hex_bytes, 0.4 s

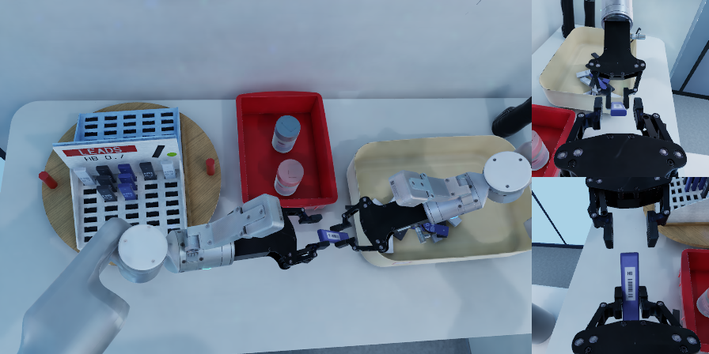R 193 700 171, -84 49 -23, -23 6 97, 19. L 137 651 162, 95 23 20, 22 -6 -97, 35. Camera 868, 9 93 36, 100 -10 0

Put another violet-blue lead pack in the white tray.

7EC7F38067FF80180CEAF7AC8038368097C57FF94D
